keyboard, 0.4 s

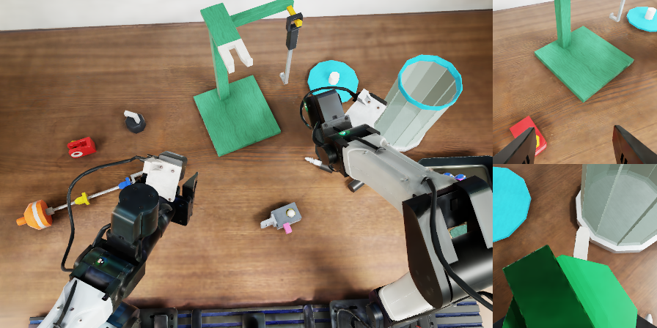R 223 796 386, 43 73 53, 79 -2 -62, 34. L -131 726 262, 28 50 82, 95 -2 -31, 53. Camera 890, -1 93 36, 100 1 0

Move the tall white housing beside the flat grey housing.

R> a17 r13 s19 k11 q13 l2 x34 L> a1 r1
